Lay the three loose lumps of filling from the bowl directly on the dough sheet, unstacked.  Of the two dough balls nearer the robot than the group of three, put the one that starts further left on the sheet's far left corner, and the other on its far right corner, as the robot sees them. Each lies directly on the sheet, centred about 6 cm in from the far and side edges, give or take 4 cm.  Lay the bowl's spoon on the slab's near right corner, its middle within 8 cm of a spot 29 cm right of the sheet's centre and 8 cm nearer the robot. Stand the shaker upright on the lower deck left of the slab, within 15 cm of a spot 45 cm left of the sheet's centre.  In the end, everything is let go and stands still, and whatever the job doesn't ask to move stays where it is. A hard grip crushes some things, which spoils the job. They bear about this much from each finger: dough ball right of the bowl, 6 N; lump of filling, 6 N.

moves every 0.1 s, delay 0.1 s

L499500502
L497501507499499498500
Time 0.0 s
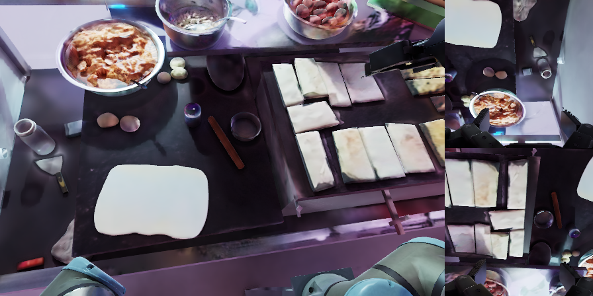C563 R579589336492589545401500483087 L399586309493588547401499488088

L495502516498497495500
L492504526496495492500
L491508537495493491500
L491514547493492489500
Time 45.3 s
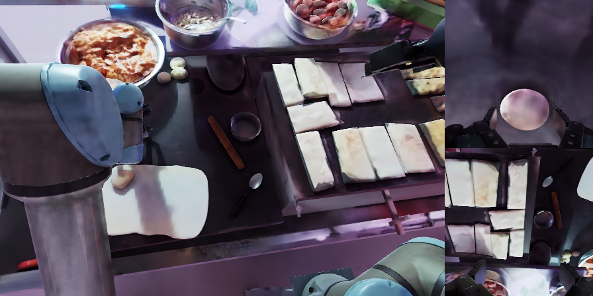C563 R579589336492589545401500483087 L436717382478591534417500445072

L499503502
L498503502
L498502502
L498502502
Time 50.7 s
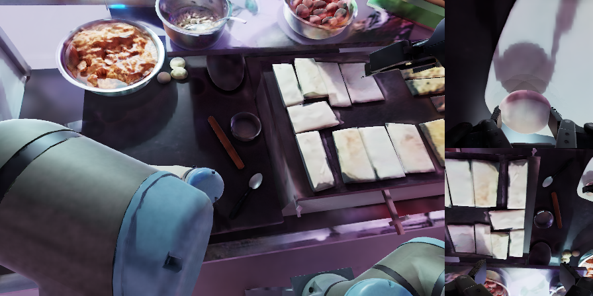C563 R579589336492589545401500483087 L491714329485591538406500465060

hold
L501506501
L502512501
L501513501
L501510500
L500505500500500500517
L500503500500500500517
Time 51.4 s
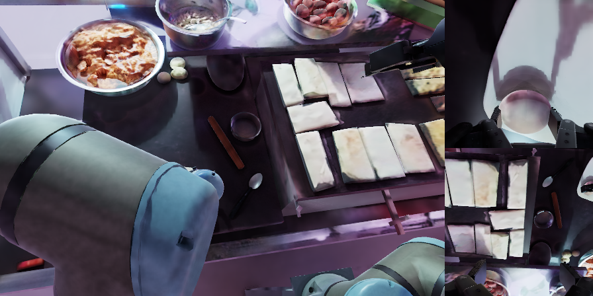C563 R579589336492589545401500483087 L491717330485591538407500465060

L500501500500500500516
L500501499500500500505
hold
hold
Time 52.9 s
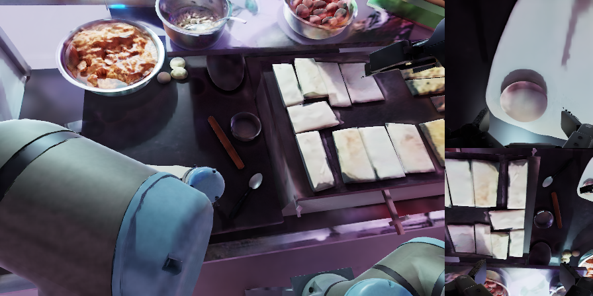C563 R579589336492589545401500483087 L491712329485592537407500464088

L500481501
L500482501
L500482501
L500482501
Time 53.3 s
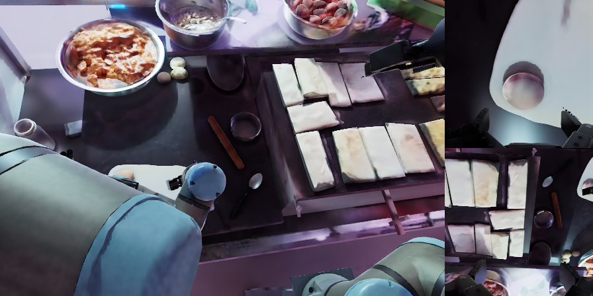C563 R579589336492589545401500483087 L491707329485592537407500464088

L500487501
L500494501
hold
hold
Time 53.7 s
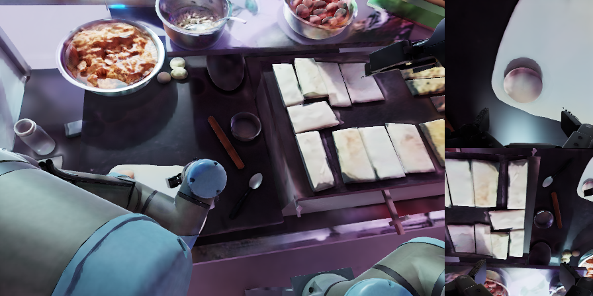C563 R579589336492589545401500483087 L491703329485592538407500465088

L499499505
L497499517499500500500
L493499536497501501500
L488499556495503501500
L480498572494504501500
L470495584494504500500
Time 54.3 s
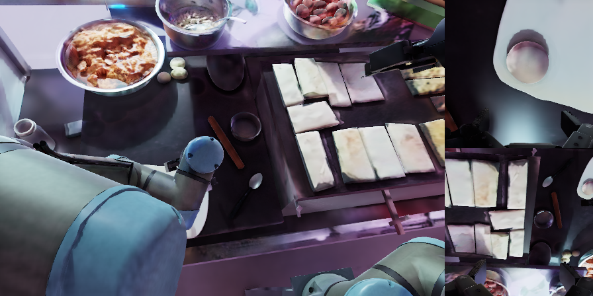C563 R579589336492589545401500483087 L489703343485593534406497467088

L459492593493504500500
L447488597493505500500
L435484598493505499500
L423480593493506498500
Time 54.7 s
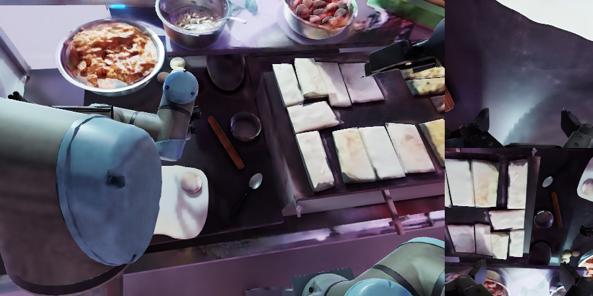C563 R579589336492589545401500483087 L474700376487595527404495472088

L415476587493505497500
L410474576494506497500
L409473565496505497500
L411474553497505497500
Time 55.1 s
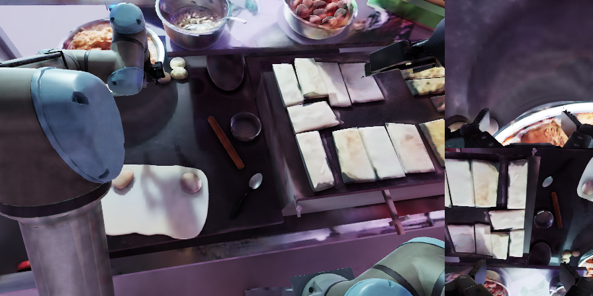C563 R579589336492589545401500483087 L444691407492598520402496479088

L418475541498504497500
L430479530498503497500
L446484520499502498500
L466490512499501498500
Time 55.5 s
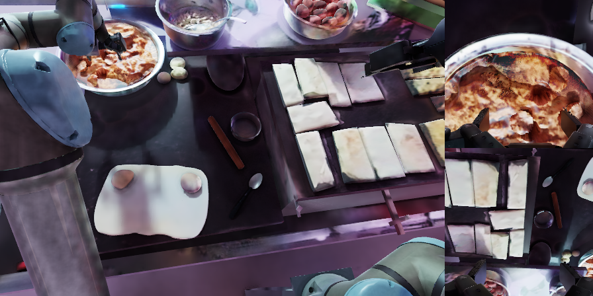C563 R579589336492589545401500483087 L414682422497598517401499484088

L485495505
L496499501
hold
hold
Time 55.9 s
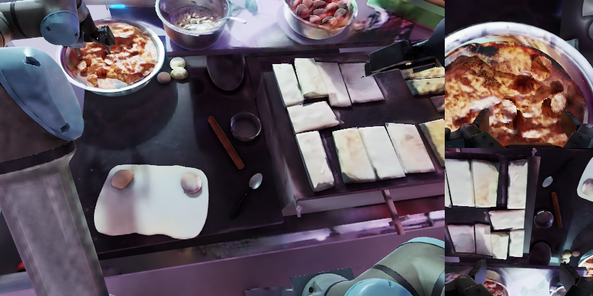C563 R579589336492589545401500483087 L410680424498599517401500485088

hold
L502503504498500500468
L506507508496499500468
L509509511495498499469
L510509511495497499484
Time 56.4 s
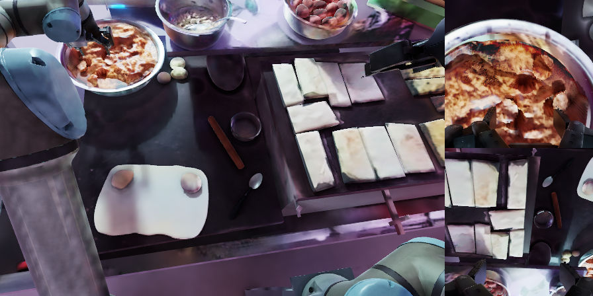C563 R579589336492589545401500483087 L411682425498599514401500484066

L509508511495497499500
L508507509496498499500
L507509507496498499500
L506512506496498499500
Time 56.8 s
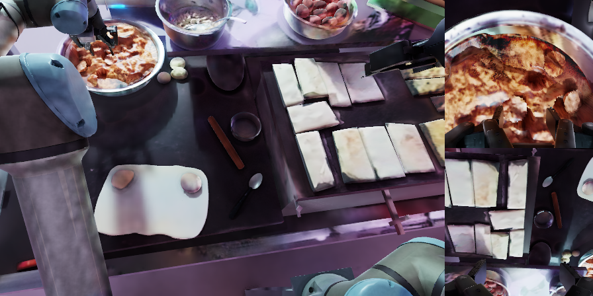C563 R579589336492589545401500483087 L414685429499600508402500481056

L506514507495497499500
L506514506495497499500
L506513506495498499500
L505511505496498500500
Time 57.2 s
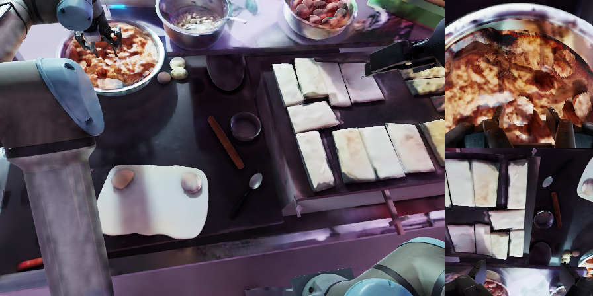C563 R579589336492589545401500483087 L416690431500600502403500478056

L503510503
L501510501
L501510500
L500510500
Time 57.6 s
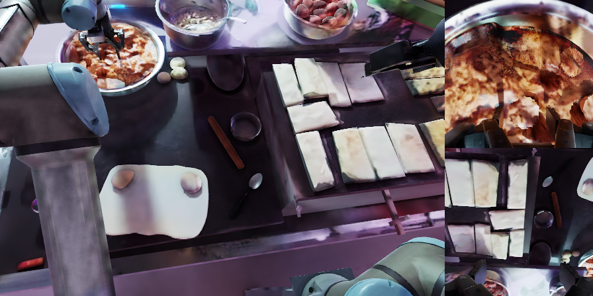C563 R579589336492589545401500483087 L417693432500600500403500476056

L500509500
L500509500
L501508499
L501507499
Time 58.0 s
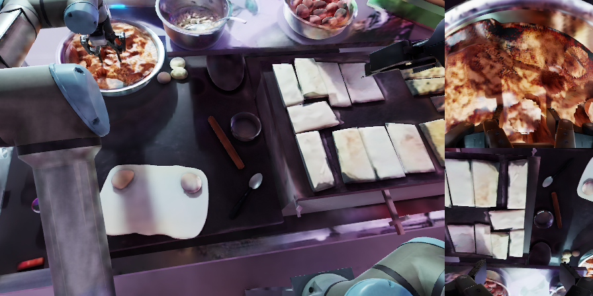C563 R579589336492589545401500483087 L417696432500600500403500476056

L500506500
L500506500
L500505500
L500504500
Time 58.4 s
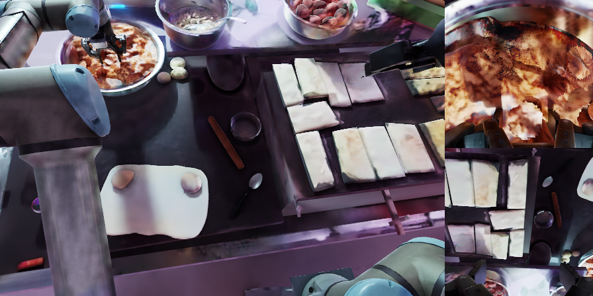C563 R579589336492589545401500483087 L417698432500600500403500476056

L500504500
L500504500
L500504500
L500503500
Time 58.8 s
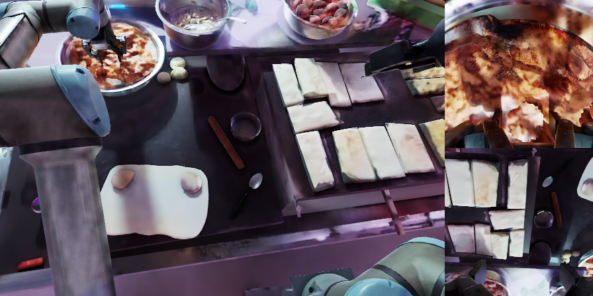C563 R579589336492589545401500483087 L417699432500600500403500476056

L500504500
L500504500
L500504500
L500503500
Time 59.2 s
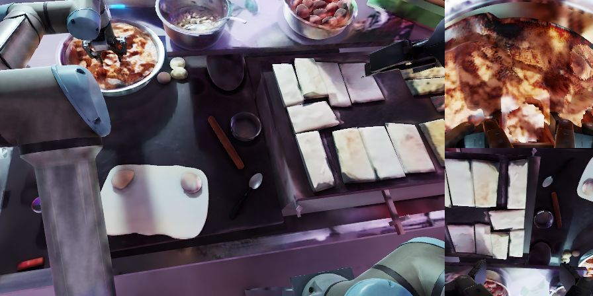C563 R579589336492589545401500483087 L417701432500600500403500476056

L500503500
L500503500
L500503500
L500503499
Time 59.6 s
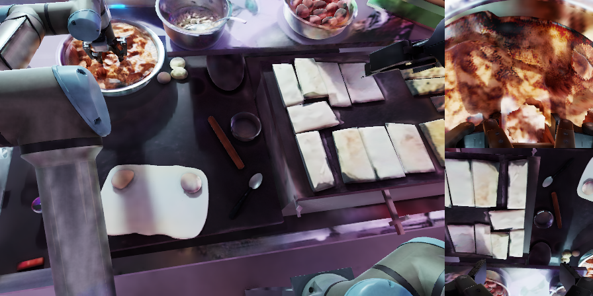C563 R579589336492589545401500483087 L417701432500600500403500476056

L500502499
hold
hold
hold
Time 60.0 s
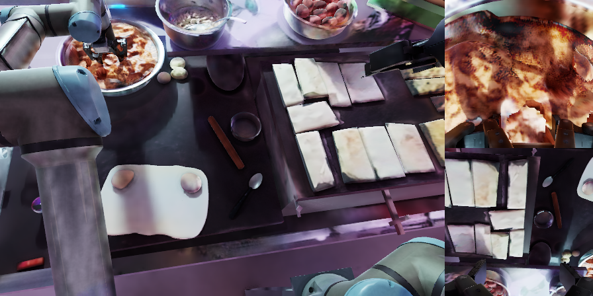C563 R579589336492589545401500483087 L417702432500600500403500476056

L500499501500500500494
L500499501500500500494
L500499501500500500494
hold
hold
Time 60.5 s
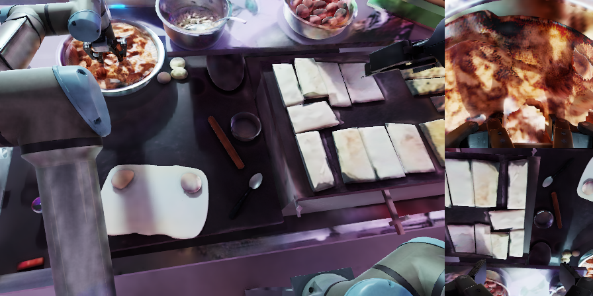C563 R579589336492589545401500483087 L417702432500600500403500476050

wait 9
L501500500500500500491
L501500500500500500491
L500500500500500500491
hold
hold
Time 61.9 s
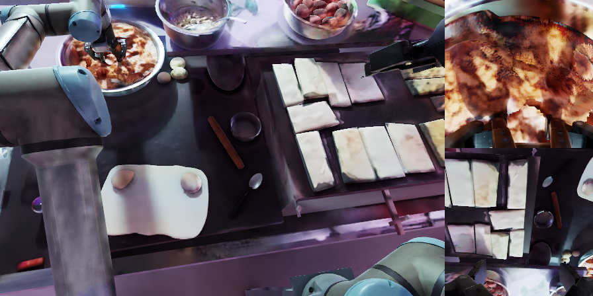C563 R579589336492589545401500483087 L417702432500600500403500476042

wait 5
L500498500
L500496500
L500490500
L500485500
L500479501
L500479501
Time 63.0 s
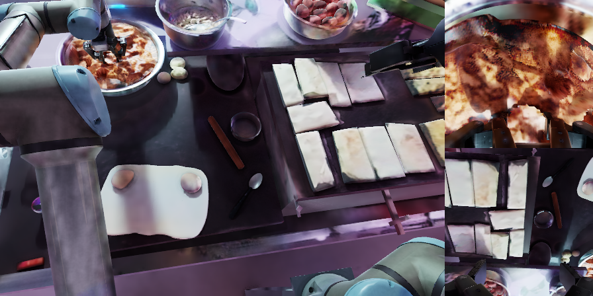C563 R579589336492589545401500483087 L417700431500600499403499476042

L500479501
L500479501
L500478501
L500480501
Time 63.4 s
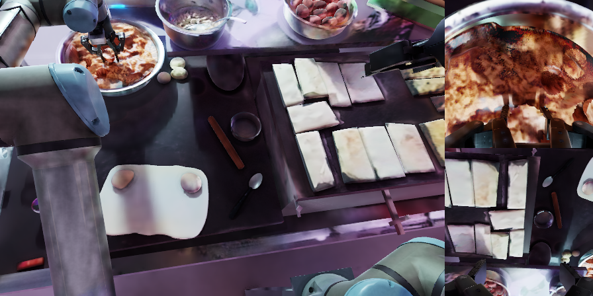C563 R579589336492589545401500483087 L417694431500600499403499476042

L500487501
L500493501
L500496501
L500496501
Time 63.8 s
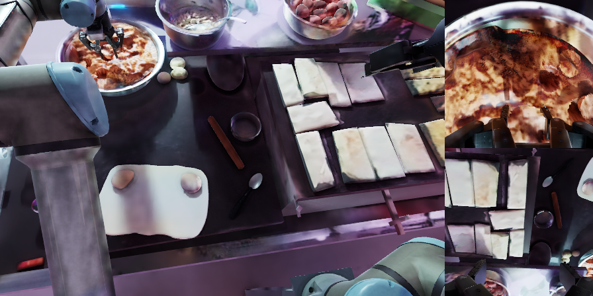C563 R579589336492589545401500483087 L417690432500600499403499476042

L500496501
L500497501
L500498501
L500498500
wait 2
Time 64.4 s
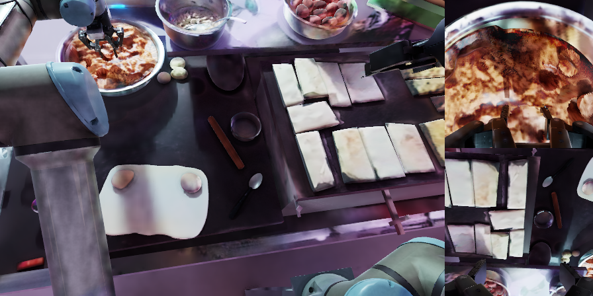C563 R579589336492589545401500483087 L417690432500600500403499476042

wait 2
L502501499
L507500496
L514499490
L523497484
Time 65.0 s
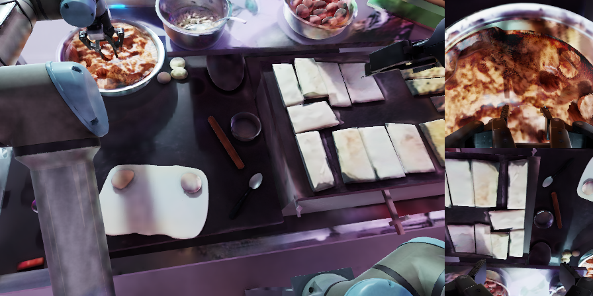C563 R579589336492589545401500483087 L419690430500600499403499476042

L530497477
L537496470500501500500
L542496462
L545496455
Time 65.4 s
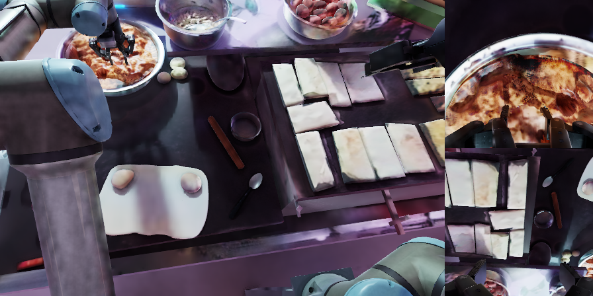C563 R579589336492589545401500483087 L429689422500600499403499477042

L548498447
L549498439501501500500
L550499431
L548500424
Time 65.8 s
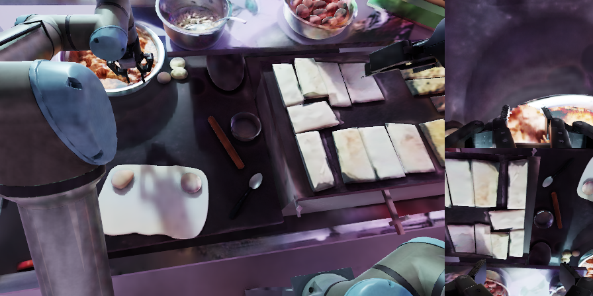C563 R579589336492589545401500483087 L446689402500600500403500478042

L546502418
L542503413500501500500
L538504409
L534506407
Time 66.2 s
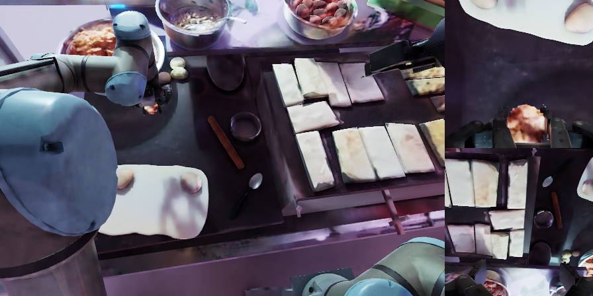C563 R579589336492589545401500483087 L461689372500600500402500478042

L529507406
L524508409
L519508412500501500500
L515508418
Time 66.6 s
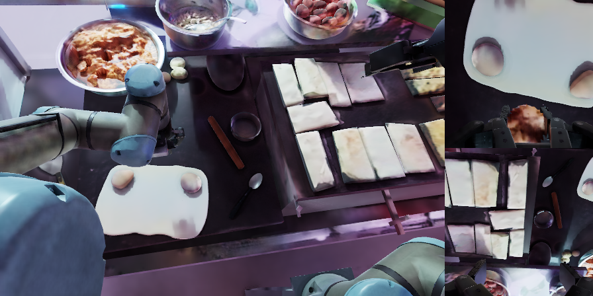C563 R579589336492589545401500483087 L472693335500600500402500479042

L511508426
L507507436
L505506448
L503504461
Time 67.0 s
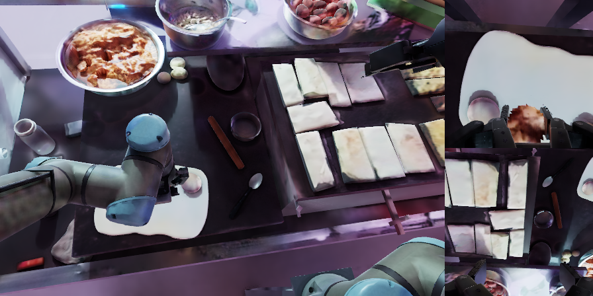C563 R579589336492589545401500483087 L475695313500600500402500480042

L502503477
L500502490
L500501497
hold
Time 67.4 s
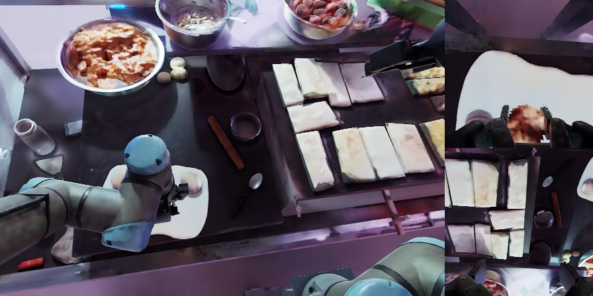C563 R579589336492589545401500483087 L475696305500600500402500480042

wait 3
L500506500
L501512500
L501517499
L501518499
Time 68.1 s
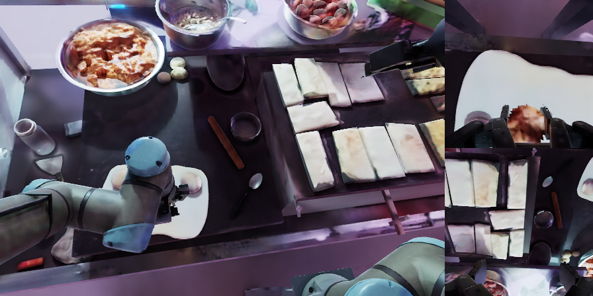C563 R579589336492589545401500483087 L475698305500600500402500480042

L500518499
L500518499
L500517498
L500513499
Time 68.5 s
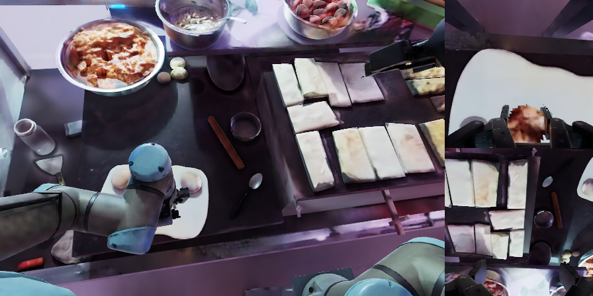C563 R579589336492589545401500483087 L475704305500600500402500480042

L500513499
L501514499
L501517499
L501518499
